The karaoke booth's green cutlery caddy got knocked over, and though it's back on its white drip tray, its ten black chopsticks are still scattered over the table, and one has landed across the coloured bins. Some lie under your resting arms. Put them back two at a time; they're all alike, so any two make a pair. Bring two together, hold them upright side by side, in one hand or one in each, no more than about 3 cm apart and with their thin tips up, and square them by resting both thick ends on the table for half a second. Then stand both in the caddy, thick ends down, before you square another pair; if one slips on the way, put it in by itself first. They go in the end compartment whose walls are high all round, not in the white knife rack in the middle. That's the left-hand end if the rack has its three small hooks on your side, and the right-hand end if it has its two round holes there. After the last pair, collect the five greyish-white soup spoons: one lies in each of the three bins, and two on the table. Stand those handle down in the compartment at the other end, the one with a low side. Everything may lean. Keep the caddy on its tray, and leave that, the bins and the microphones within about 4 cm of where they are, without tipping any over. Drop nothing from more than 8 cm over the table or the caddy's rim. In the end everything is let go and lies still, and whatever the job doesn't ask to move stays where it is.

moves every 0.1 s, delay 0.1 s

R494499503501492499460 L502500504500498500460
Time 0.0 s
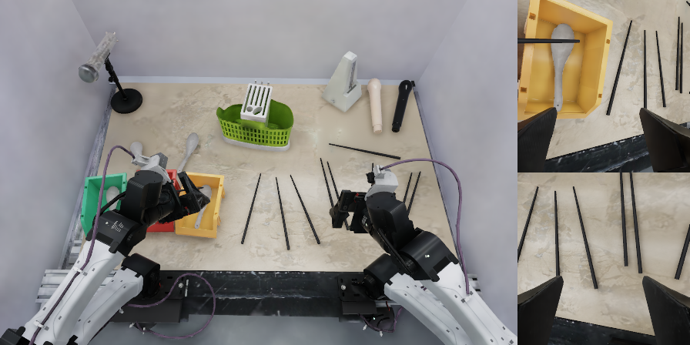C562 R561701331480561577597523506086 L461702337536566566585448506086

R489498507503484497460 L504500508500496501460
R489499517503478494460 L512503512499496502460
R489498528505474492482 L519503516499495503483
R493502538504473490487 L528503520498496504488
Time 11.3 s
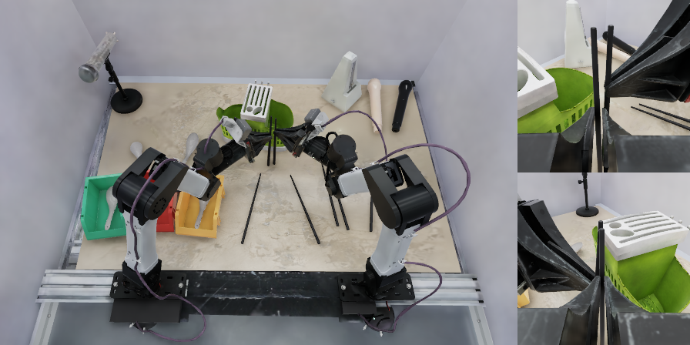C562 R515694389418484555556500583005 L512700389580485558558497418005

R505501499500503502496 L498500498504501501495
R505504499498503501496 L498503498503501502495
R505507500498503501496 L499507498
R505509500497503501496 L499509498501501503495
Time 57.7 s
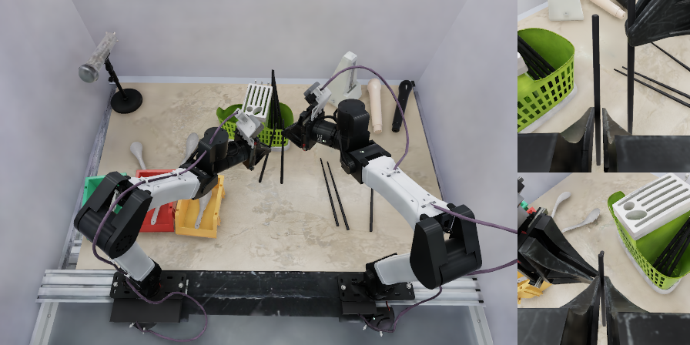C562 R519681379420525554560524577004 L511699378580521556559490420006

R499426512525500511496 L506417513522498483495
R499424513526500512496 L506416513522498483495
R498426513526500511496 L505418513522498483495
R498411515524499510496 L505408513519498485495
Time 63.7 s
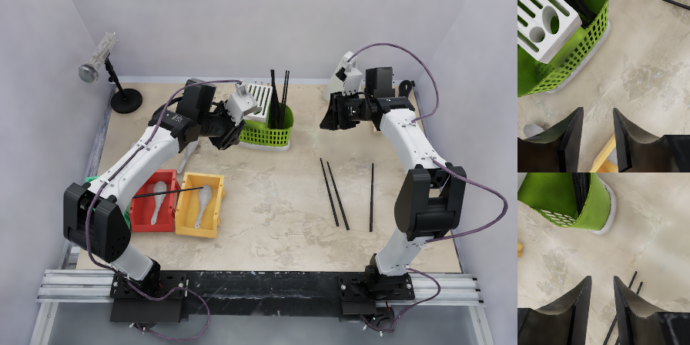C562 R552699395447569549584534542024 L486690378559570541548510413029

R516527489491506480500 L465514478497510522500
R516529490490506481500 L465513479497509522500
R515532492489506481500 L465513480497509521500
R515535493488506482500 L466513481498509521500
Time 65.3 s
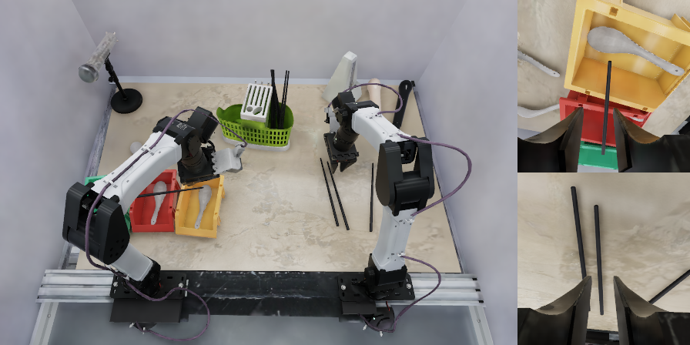C562 R565733377497600503599503514024 L456711356505599511518510402029

R500516508500500496500 L499522495493503504500
R499514508501499497500 L499520496493503503500
R498514509501499497500 L500519496494502503500
R498515510501498497500 L500520496494502503500
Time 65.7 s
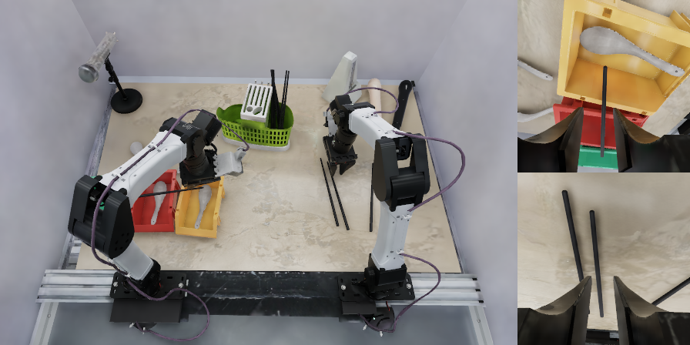C562 R565735376498600501599502513024 L456714356503600508517507402029

R498516510500498497500 L501520497494502503500
R498513510501498497500 L501517497494502502500
R498510509502498497500 L501515497495502501500
R498507508503498497500 L501512497496501501500
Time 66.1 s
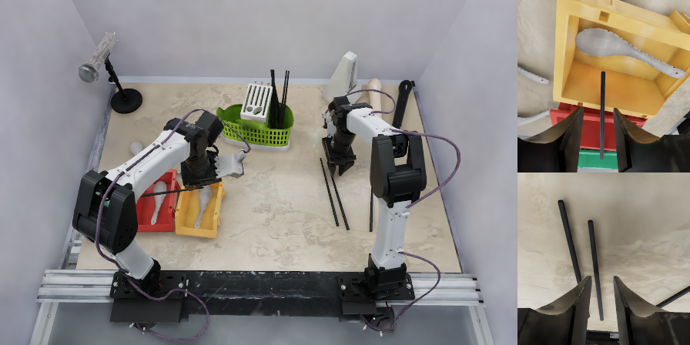C562 R565738376498600498599502513024 L456716356502600505516505401029

R498506508503498497500 L500510497497501501500
R498506508503498498500 L500510498497501501500
R498506508503498498500 L500510498497501501500
R498506508503498498500 L500510498497501501500
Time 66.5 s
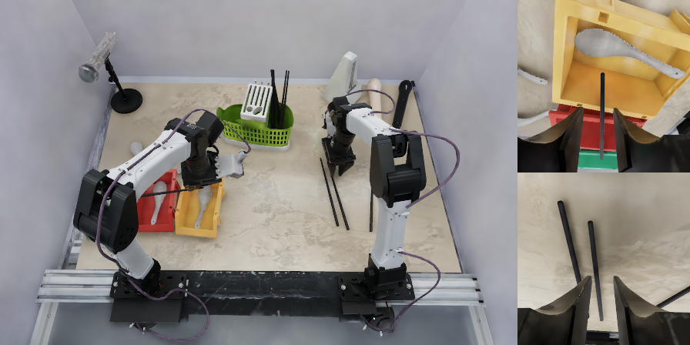C562 R565738377499600499599501514024 L456717356501600504516504401029

R499505508503499498500 L500508498
R500503507 L501504499
R500500506
R500499504
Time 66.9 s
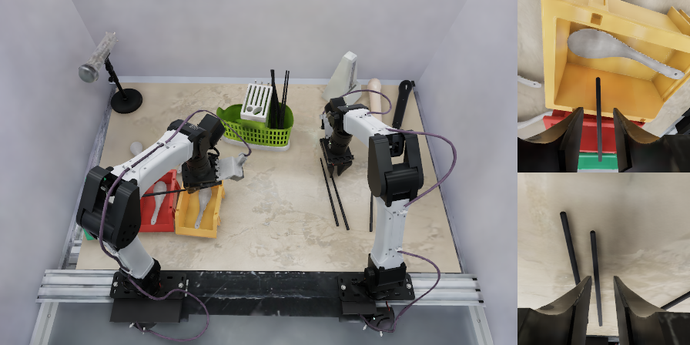C562 R565740378501600501599499515024 L455719355500600501516501401029

hold
hold
hold
hold
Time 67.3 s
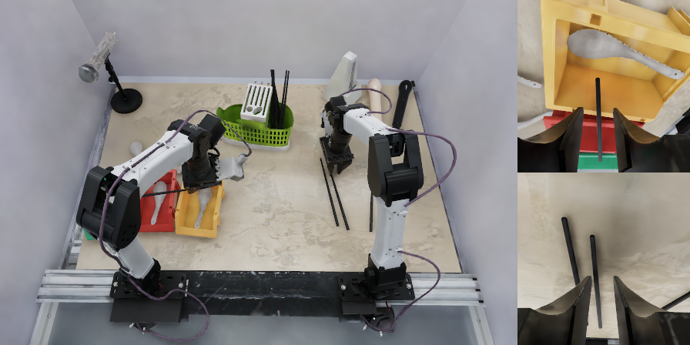C562 R565739379501600502599499515024 L455719355500600502515502401029

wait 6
R500504499498500500500 L501504500499501500500
R499508499 L500508500498502501500
R498511499497499500500 L500511500496502502500
R498512498496499500500 L500513499495501502500
R498508500 L500509499497501501500
R498505500 L500503500
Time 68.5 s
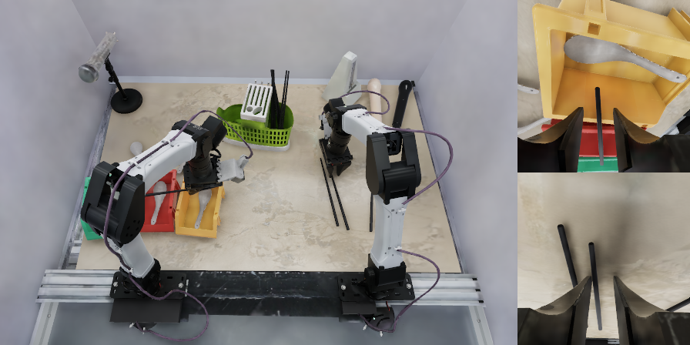C562 R565742379501600499599499515024 L455722355498600497514498401029

R498505499499499501475 L500499500500501500471
R498504499500499501475 L500499499500500500471
R498505499500499501485 L500499499500500500482
R498505499
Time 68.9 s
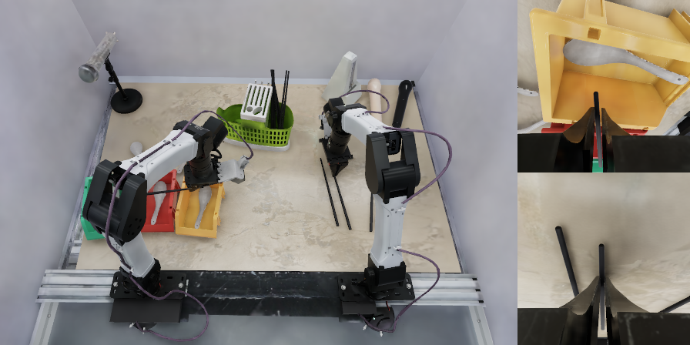C562 R565742379502600498599498515005 L455723355498600498514498401004

R498504499
R498504499
R498499497499500501496 L498494497499500500497
R499494495498500500496 L497489495498500501497
R498482494498499501496 L498477494498500500497
R498469494 L499465493497499500497
R494453494500497503496 L507451496499498496497
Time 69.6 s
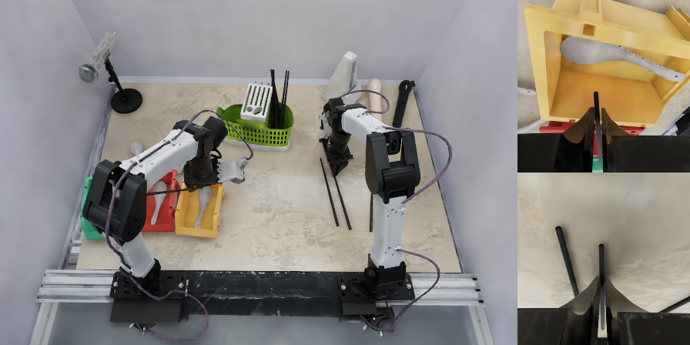C562 R565741379501600498599499515005 L455720354497600496514496401004

R492437497504496505496 L513444496500496493497
R488427500511494508496 L522441496501494489497
R484421504517492511496 L529439496502492485497
R481421505521490513496 L536440498504491482497
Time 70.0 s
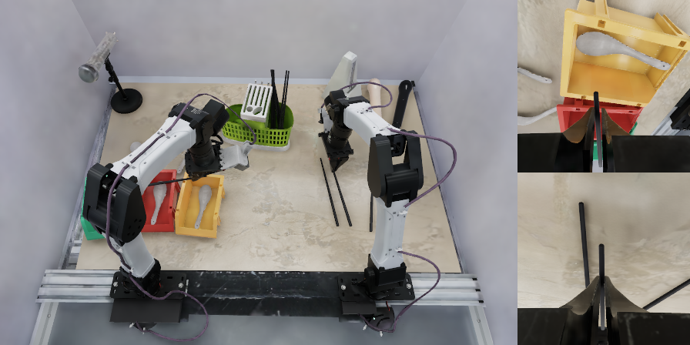C562 R562728379496600504598504518005 L462705358507600500515499401004

R479426504522489514496 L541441499504490480497
R479433502522489514496 L544443501505490479497
R478438502523489514496 L546444503505490478497
R479443501523489514496 L547448507506490477497
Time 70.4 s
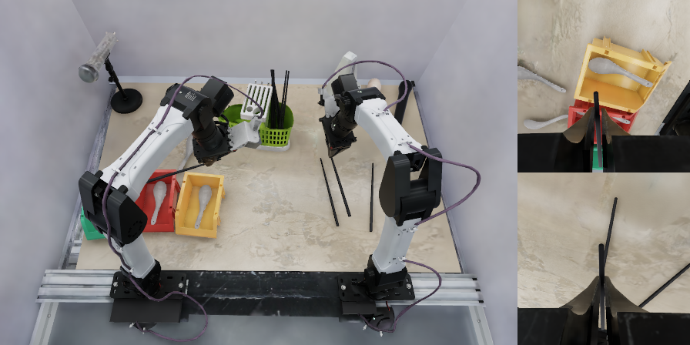C562 R556710381481595523595512529005 L475687360527596511522505402004

R478444501524489515496 L548451511506490476497
R478446502525489515496 L549455514506491476497
R478446503526489515496 L551454519508491474497
R477447504526489515496 L551455522510491473497
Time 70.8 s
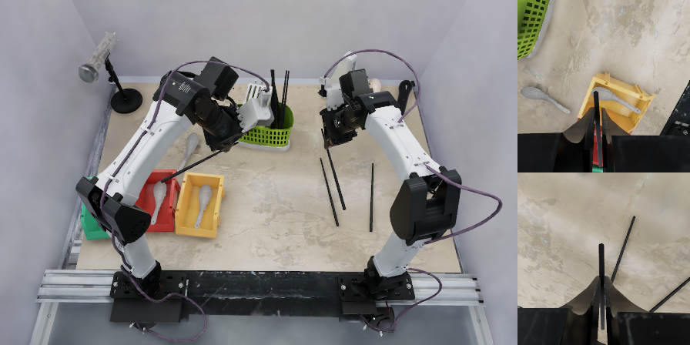C562 R550698381467586539590517540005 L488673363545587520529507405004

R477448505526489515496 L550454524512492472497
R478449504527489515496 L548454526513492471497
R478450504527489515496 L547451526515492470497
R478449503528489515496 L544450525517493468497
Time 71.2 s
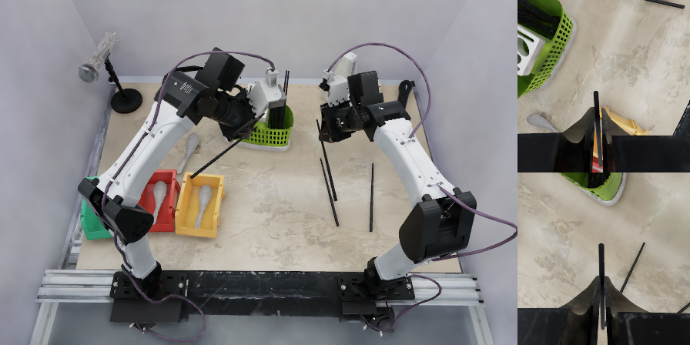C562 R545688381453572551584520550005 L501665368560574530537508407004

R477447504529489515496 L540451522517493468497
R477447503530489515496 L534451520518494466497
R477447503531489515496 L531447521520494465497
R478448502532489516496 L527451520520494465497
